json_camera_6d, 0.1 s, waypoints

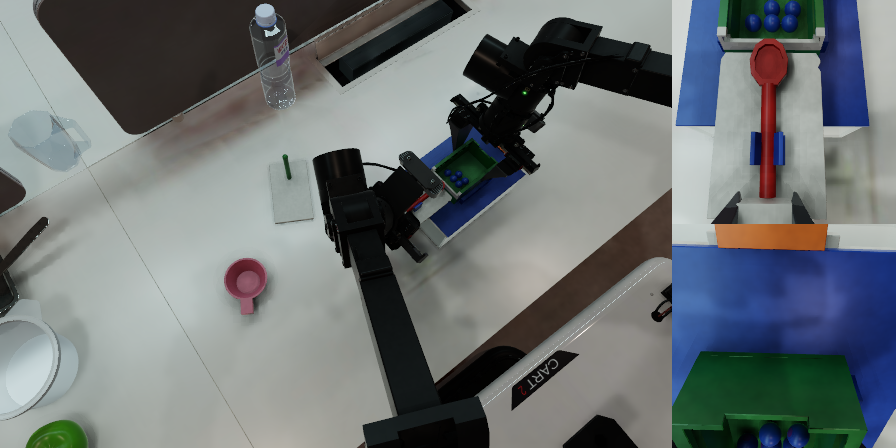R 232 -105 766, -18 49 85, 63 73 -28, 66. L 103 -16 711, 50 -9 86, 63 72 -29, 24. Camera 772, 0 -37 -93
{"right": {"position": [0.232, -0.105, 0.766], "rotation": [0.757, -0.483, 0.440, 0.627, 0.727, -0.280], "gripper": 0.066}, "left": {"position": [0.103, -0.016, 0.711], "rotation": [0.599, -0.684, -0.417, 0.626, 0.724, -0.289], "gripper": 0.024}}

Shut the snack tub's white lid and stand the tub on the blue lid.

{"right": {"position": [0.231, -0.103, 0.769], "rotation": [0.757, -0.492, 0.429, 0.630, 0.725, -0.280], "gripper": 0.052}, "left": {"position": [0.103, -0.017, 0.712], "rotation": [0.603, -0.677, -0.421, 0.622, 0.730, -0.283], "gripper": 0.009}}
